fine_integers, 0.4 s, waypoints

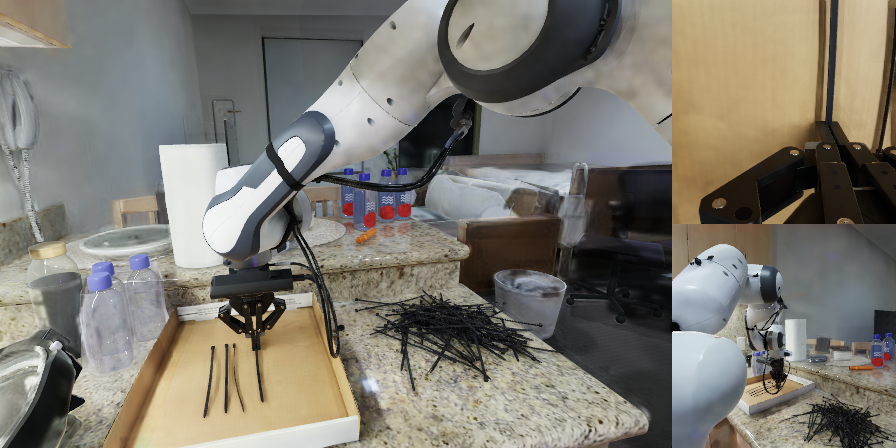R 638 300 17, 2 0 -100, 22 97 0, 4. Camera 14 425 408, 87 -43 -24, -45 -89 -2
63784,29993,1720,3492,31024,-35,425

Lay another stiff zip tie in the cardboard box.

63409,28312,8653,3501,31104,14,1713
